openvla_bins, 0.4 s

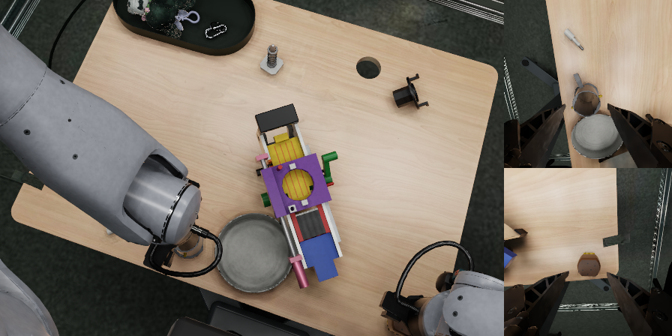R 251 245 823, -1 29 96, 89 43 -13, 60. L -114 109 855, -1 29 96, 40 -88 26, 66. Camera 937, 0 -29 -96

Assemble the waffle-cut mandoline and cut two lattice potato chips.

128 128 128 128 128 128 197 128 132 140 128 128 126 219
